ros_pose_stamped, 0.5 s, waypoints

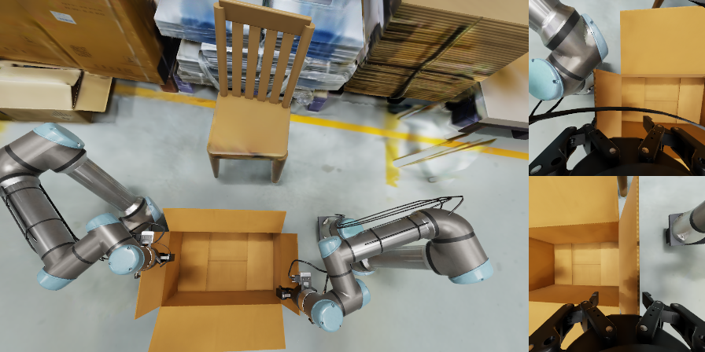R -225 -213 382, 1 12 -99, -4 -99 -12, 87. L -85 324 381, -8 8 -99, -4 -100 -8, 88. Camera 3 -4 1330, 25 -12 -96, -3 -99 11
right_pose: {position: {x: -0.2247, y: -0.2126, z: 0.3822}, orientation: {x: -0.998, y: 0.022, z: -0.003, w: 0.061}}
right_gripper: {position: 0.0870}
left_pose: {position: {x: -0.0850, y: 0.3236, z: 0.3812}, orientation: {x: -0.998, y: 0.020, z: 0.042, w: 0.038}}
left_gripper: {position: 0.0876}

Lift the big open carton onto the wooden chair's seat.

right_pose: {position: {x: -0.2248, y: -0.2116, z: 0.3822}, orientation: {x: -0.999, y: 0.022, z: -0.003, w: 0.048}}
right_gripper: {position: 0.0875}
left_pose: {position: {x: -0.0858, y: 0.3164, z: 0.3808}, orientation: {x: -0.999, y: 0.021, z: 0.005, w: 0.044}}
